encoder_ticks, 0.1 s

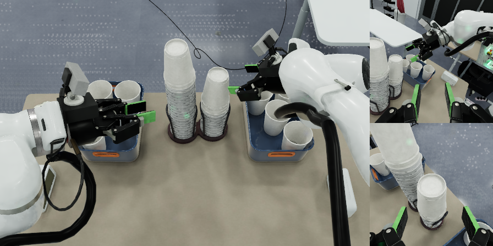R joints 15 1 1 -115 67 144 -84, 645 -142 296, 47 69 -55, 82 -57 -2, 89. L joints -43 -38 11 -140 -72 152 69, 426 86 455, 42 -87 -26, -81 -48 33, 44. Camera 0 -4 1058, 55 1 -83, 0 -100 -2
2222,2062,2059,741,2810,3686,1090,89,1560,1611,2178,461,1225,3772,2830,44

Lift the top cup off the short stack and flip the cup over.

2221,2070,2062,753,2871,3675,1021,89,1560,1611,2178,461,1225,3772,2830,44
